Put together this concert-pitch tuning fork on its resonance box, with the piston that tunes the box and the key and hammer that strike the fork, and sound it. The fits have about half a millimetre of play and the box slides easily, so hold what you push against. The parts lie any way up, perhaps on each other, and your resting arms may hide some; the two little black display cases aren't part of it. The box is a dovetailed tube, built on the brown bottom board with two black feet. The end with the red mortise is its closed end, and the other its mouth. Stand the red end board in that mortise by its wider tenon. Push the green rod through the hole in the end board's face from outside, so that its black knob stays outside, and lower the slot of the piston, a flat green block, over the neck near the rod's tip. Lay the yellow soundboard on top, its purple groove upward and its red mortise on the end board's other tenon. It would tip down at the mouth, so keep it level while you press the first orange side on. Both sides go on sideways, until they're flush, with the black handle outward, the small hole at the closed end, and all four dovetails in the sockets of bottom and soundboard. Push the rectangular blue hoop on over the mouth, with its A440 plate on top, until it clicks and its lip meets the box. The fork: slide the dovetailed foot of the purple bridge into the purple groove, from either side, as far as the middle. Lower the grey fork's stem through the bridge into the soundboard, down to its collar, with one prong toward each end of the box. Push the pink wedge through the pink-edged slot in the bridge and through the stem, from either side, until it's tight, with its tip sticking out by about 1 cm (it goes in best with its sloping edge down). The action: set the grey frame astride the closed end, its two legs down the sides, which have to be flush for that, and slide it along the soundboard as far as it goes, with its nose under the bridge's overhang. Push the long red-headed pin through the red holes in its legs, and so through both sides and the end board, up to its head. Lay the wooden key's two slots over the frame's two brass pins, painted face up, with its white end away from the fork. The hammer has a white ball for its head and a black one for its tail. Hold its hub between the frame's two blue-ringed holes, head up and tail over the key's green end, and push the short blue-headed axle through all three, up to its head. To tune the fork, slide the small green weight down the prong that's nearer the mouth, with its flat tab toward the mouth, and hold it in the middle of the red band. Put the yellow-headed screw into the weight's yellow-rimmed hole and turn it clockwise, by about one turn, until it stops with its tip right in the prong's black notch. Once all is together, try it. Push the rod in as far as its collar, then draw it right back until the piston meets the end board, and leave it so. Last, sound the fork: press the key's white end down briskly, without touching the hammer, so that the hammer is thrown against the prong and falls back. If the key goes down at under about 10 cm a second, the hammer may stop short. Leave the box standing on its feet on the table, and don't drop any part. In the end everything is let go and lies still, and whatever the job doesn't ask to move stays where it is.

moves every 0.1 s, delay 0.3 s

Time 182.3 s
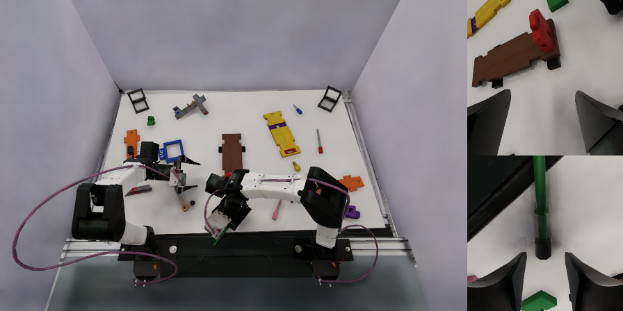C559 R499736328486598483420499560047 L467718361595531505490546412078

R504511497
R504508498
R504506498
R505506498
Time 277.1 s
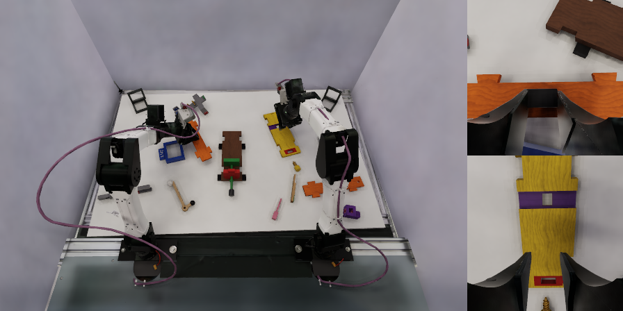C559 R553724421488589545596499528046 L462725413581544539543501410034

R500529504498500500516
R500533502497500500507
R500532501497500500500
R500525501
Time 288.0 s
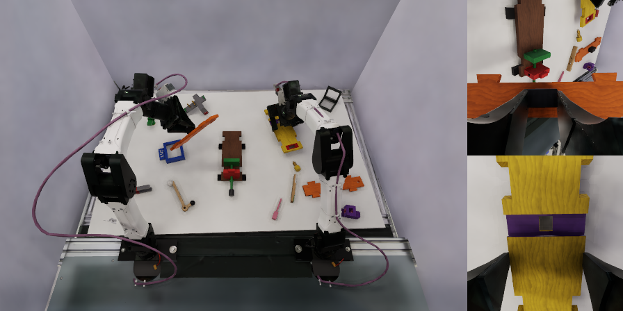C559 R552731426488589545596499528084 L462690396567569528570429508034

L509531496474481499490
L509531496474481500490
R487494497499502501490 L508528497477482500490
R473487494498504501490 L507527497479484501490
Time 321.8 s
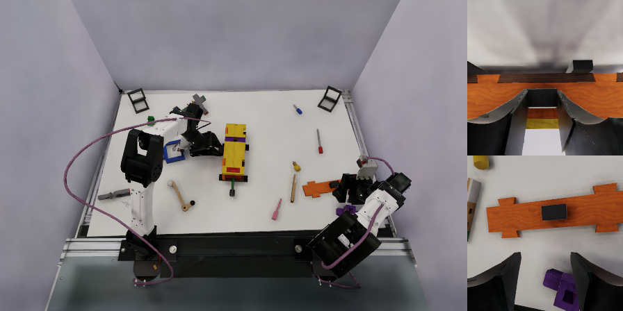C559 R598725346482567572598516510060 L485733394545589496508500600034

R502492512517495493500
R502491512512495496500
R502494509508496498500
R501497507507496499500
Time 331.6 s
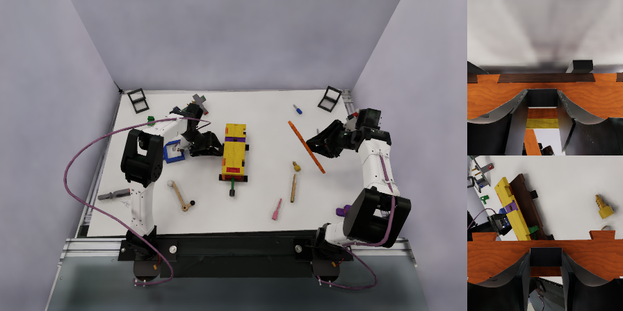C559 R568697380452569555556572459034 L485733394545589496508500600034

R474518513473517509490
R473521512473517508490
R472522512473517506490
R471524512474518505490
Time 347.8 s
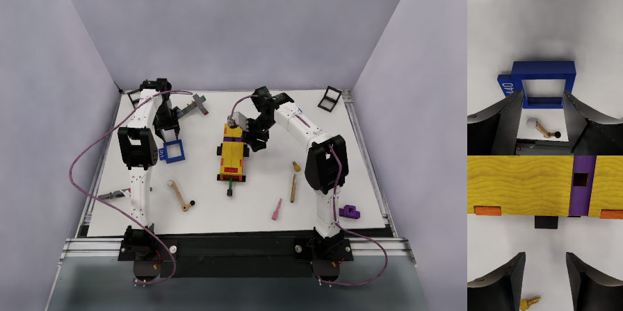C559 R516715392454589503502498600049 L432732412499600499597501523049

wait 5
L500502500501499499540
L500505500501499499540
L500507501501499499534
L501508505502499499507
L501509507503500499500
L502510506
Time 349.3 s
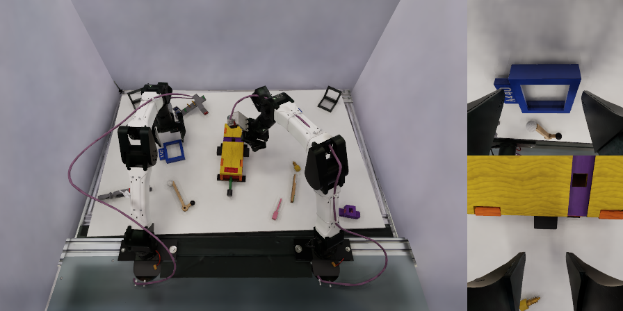C559 R516715392454589503502498600049 L432736410499600496597502523093

L502506507503500499500
L501506507503499499500
L502507506503499499500
L501508506503499499500
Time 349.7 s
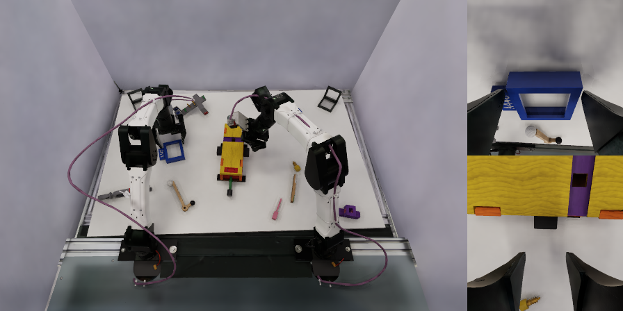C559 R516715392454589503502498600049 L433738410499600497597501523093

L502508506503500499500
L501507507
L502506507
L501506507
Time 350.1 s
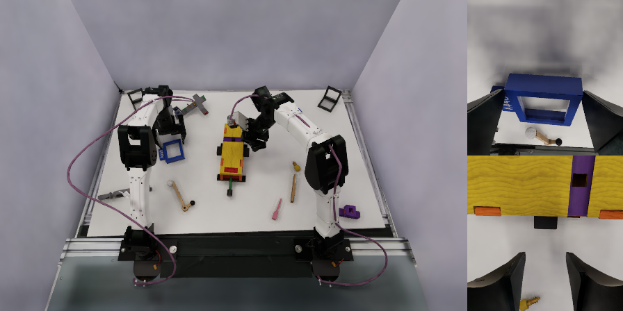C559 R516715392454589503502498600049 L433739409500600497597501523093

L501506507
L501506507
L502506507
L502505507
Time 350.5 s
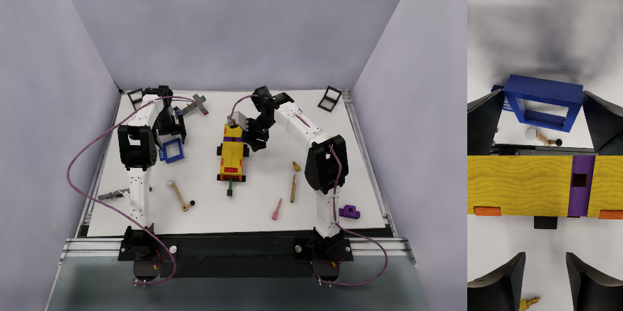C559 R516715392454589503502498600049 L433739409500600498597501523093

L502505506
L501505506
L501505506
L501505506
L502505506
L502505506
L502505506
L501505506
L501505506
L502505506
L502499506
L502492506
L501486506
L501480505
L500483499
L498489491495500502500
L497494486493499502500
L496494485492499502500
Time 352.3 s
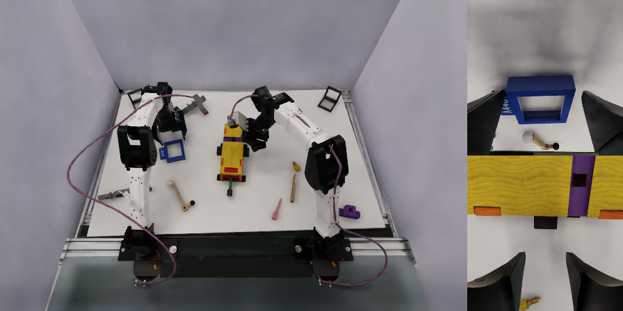C559 R516715392454589503502498600049 L434736415502600506597496523093

L496496484492499502500
L496496483492500503500
L496498483492500503500
L496499484492500502500
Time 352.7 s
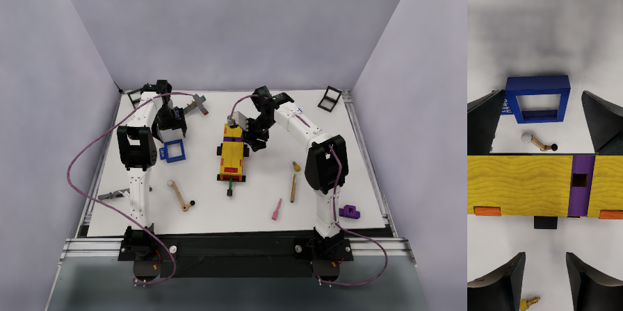C559 R516715392454589503502498600049 L434735415503600507597496523093

L497499487494500502500
L497500490495500502500
L498500492497500502500
L498500495
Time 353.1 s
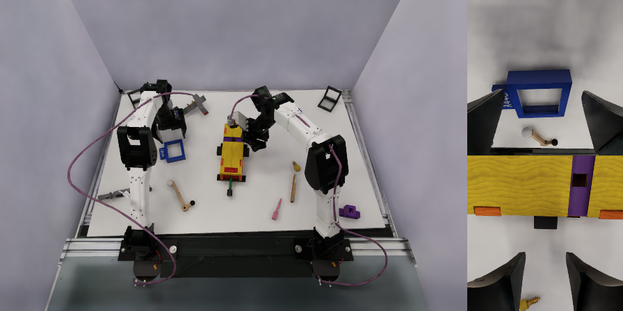C559 R516715392454589503502498600049 L434734414502600503597497523093

hold
hold
hold
hold
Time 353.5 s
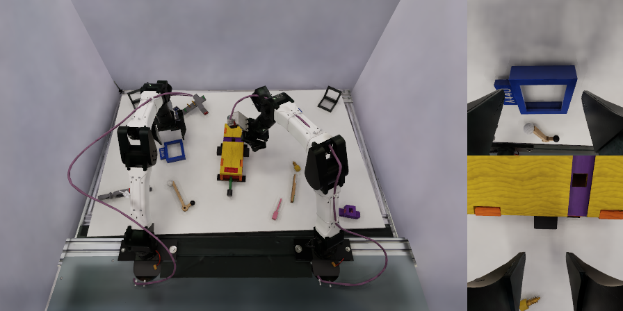C559 R516715392454589503502498600049 L433734412501600501597499524093

L500504499
L500506500
L501508501
L501508504
L501510505
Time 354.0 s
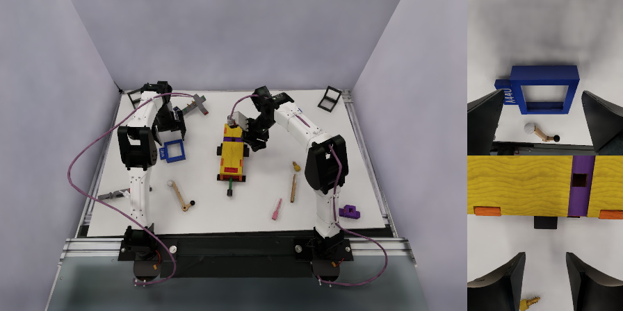C559 R516715392454589503502498600049 L433735410500600498597500524093

L501510505502501500500
L501507506
L501507506
L501510505
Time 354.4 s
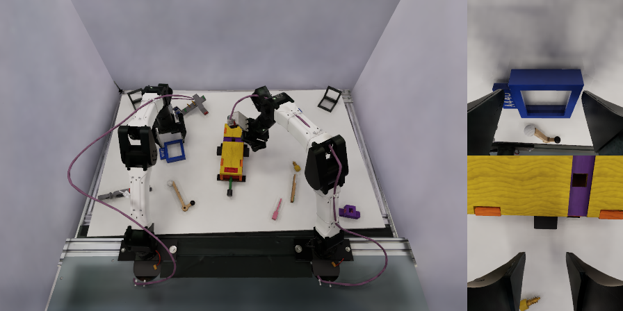C559 R516715392454589503502498600049 L433737410500600497597500524093

L501510504
L502508504
L503506505
L504506505
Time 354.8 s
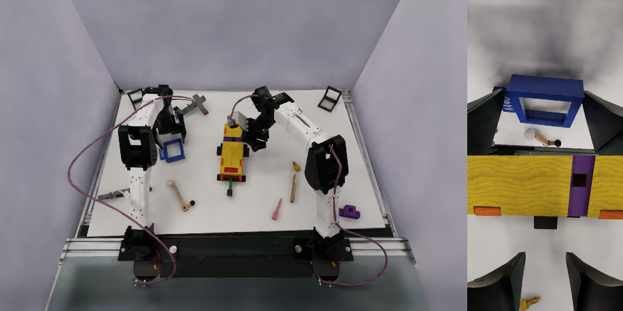C559 R516715392454589503502498600049 L432739410499600498597502524093

L504506505
L504506505
L504506505
L503506505
L503505505
L503505504
L503505504
L503505505
L503505505
L503505505
L503505504
L503505505
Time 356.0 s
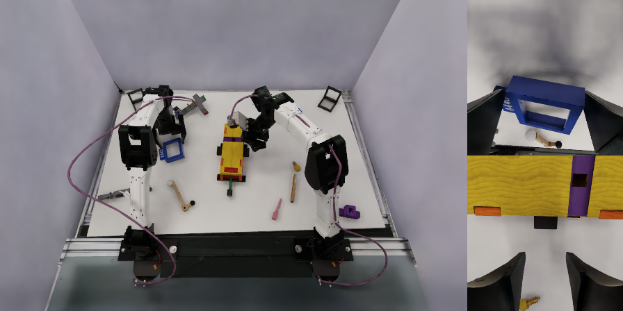C559 R516715392454589503502498600049 L432739410498600498597502523093

L503499504
L503493504
L503487505
L503481505
L503481504
L502484500
L501488496
L500489495
L500489496
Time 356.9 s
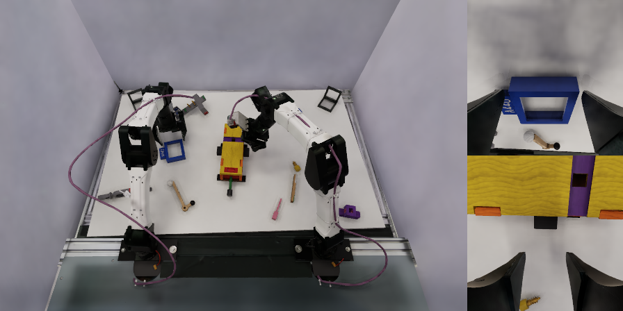C559 R516715392454589503502498600049 L433737413499600502597500523093

L500490497
L500491497
L500494497
L499498497
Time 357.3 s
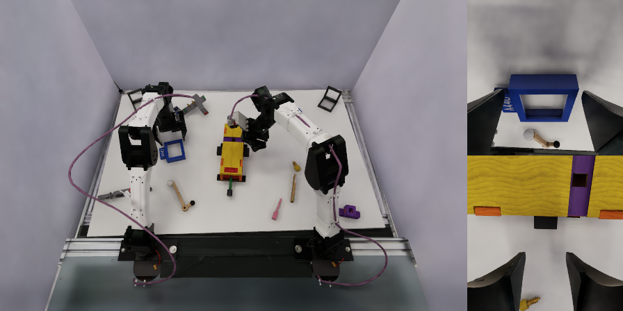C559 R516715392454589503502498600049 L433736413499600501597500523093

L499499498
hold
hold
hold
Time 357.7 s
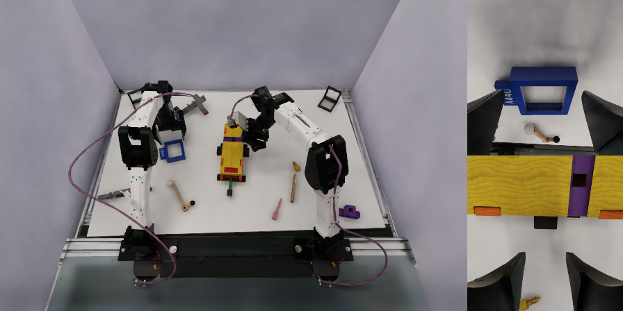C559 R516715392454589503502498600049 L433734412500600500597500523093

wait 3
L500505501
L500508500
L500511500
L500514500
L501516499
L501517499499501500500
L500514499
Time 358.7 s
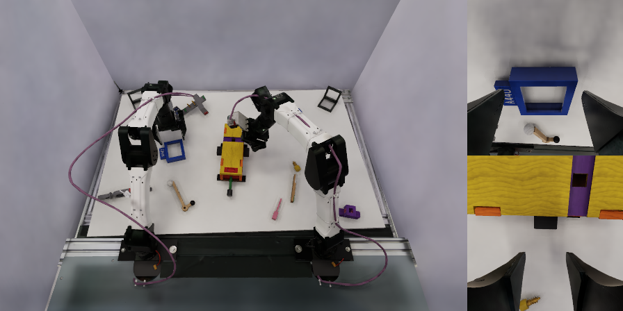C559 R516715392454589503502498600049 L433735412500600500597500523093

L500514499
L500514499
L500512499
L500509499
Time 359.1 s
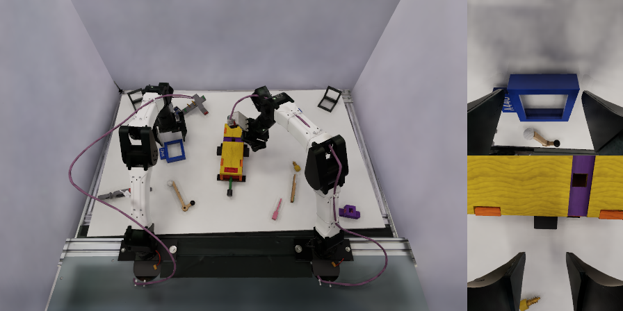C559 R516715392454589503502498600049 L433737412500600500597500523093

L500508499
L500507498
L500507497
L500507497
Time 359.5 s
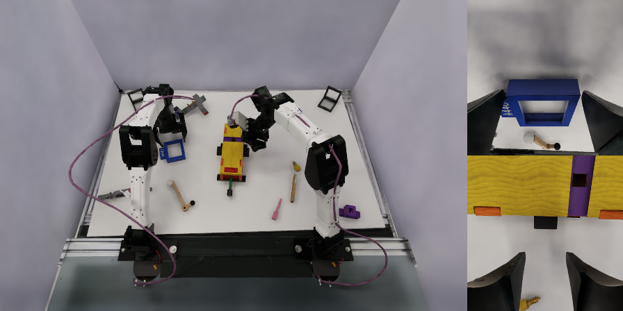C559 R516715392454589503502498600049 L433739412500600500597500523093

L500506497
L500502500
hold
hold
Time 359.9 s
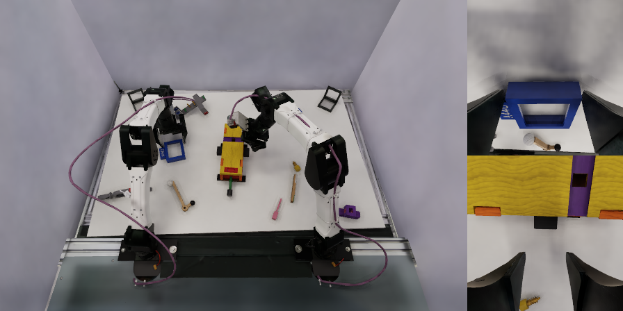C559 R516715392454589503502498600049 L433741412500600499597500523093

hold
L500500500500500499460
L501500500500500499460
L500500500500500500460
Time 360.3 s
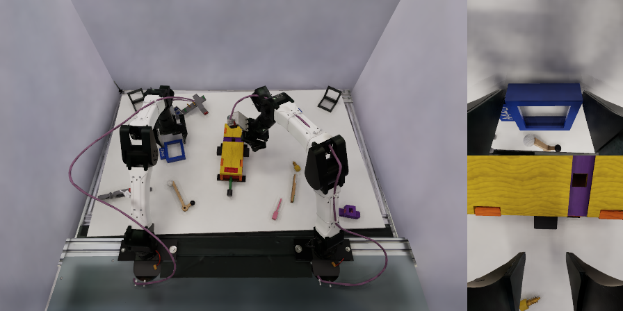C559 R516715392454589503502498600049 L433741412500600499597500523093

L501500500499500500460
L500500500500500500460
L500500500500500500460
L500491500
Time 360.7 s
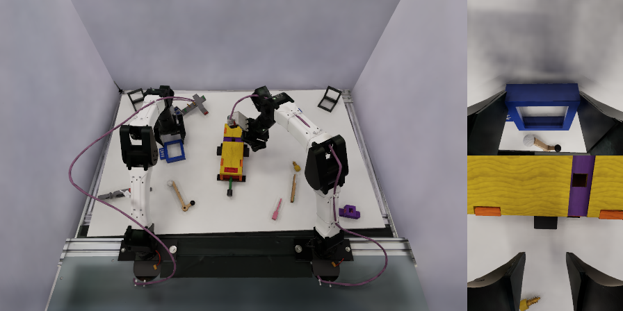C559 R516715392454589503502498600049 L433741412500600499597500522078

L500482500
L500474500
L500466500
L500472497
L499481495
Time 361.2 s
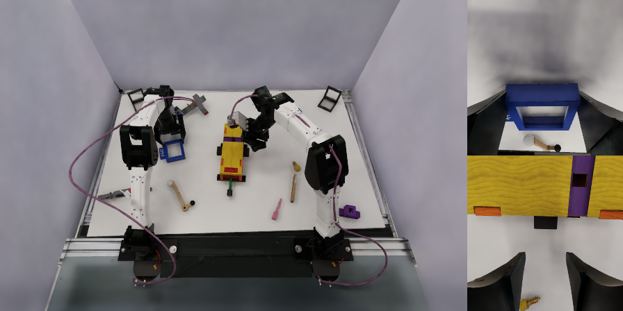C559 R516715392454589503502498600049 L433740412500600500597500522078

L499491493
L500492495
L500492497
L500493499
